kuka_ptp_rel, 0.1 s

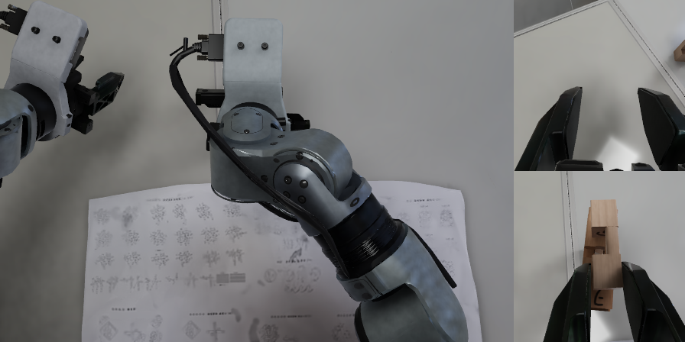R joints -76 -7 28 23 81 48 -66, 400 18 115, 72 4 -69, 5 -100 0, 19. L joints -55 58 -20 4 -65 58 4, 399 180 117, 72 -26 -64, -35 -94 0, 42. Camera 117 -12 708, 31 3 -95, 10 -99 0

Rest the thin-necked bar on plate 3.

R: PTP_REL {A1 0.26, A2 -0.05, A3 0.17, A4 -0.09, A5 -0.20, A6 -0.20, A7 0.28}
R: GRIP(0.0)
L: GRIP(42.5)
